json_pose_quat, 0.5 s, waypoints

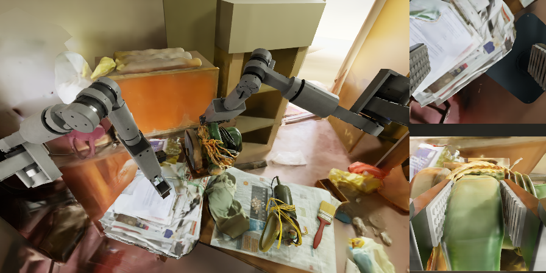R 652 -50 350, 61 20 -77, 28 -96 -3, 37. L 405 112 301, 10 -15 -98, -78 -62 1, 78. Base. Camera 57 -2 783, 77 -3 -64, -2 -100 3
{"right": {"position": [0.652, -0.050, 0.350], "rotation": [0.060, -0.932, -0.129, -0.334], "gripper": 0.037}, "left": {"position": [0.405, 0.112, 0.301], "rotation": [0.045, 0.898, -0.431, 0.077], "gripper": 0.078}, "base": [0.000, 0.000, 0.000]}

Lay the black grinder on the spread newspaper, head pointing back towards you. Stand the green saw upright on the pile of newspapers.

{"right": {"position": [0.682, 0.065, 0.341], "rotation": [0.130, -0.909, -0.259, -0.299], "gripper": 0.000}, "left": {"position": [0.383, 0.095, 0.312], "rotation": [0.071, 0.776, -0.620, 0.093], "gripper": 0.081}}
